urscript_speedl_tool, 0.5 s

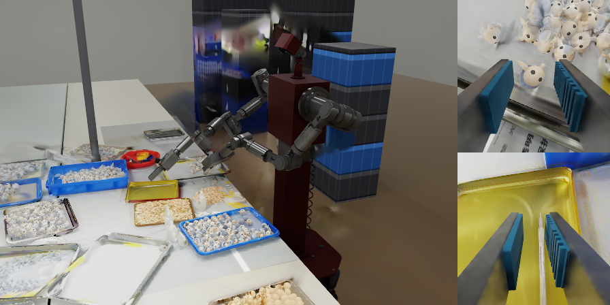R -370 787 1808, -71 65 -28, -19 21 96, 17. L -107 790 1943, -45 65 61, 75 -10 66, 33. Camera 839, 0 34 94, 100 0 0

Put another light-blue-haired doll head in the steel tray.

speedl(in_tool([0.031, -0.008, -0.025, 0.00, 0.00, 0.00]), a=5) # right
rq_move(196) # right
speedl(in_tool([0.030, 0.004, -0.026, 0.00, 0.01, 0.00]), a=5) # left
rq_move(142) # left
